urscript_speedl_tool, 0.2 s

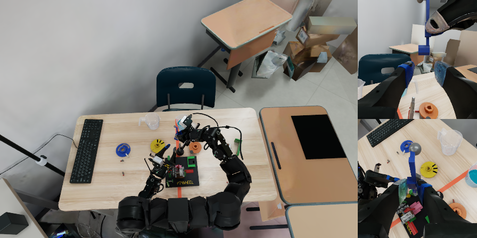R -23 931 445, -75 59 29, 50 22 84, 12. L -48 979 408, 45 -27 85, 86 -12 -50, 28. Camera 1242, -1 87 50, 100 2 0

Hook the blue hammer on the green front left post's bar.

speedl(in_tool([0.000, 0.000, 0.000, 0.00, 0.00, 0.00]), a=5) # right
rq_move(255) # right
speedl(in_tool([0.001, 0.002, -0.004, 0.00, 0.00, 0.00]), a=5) # left
rq_move(178) # left
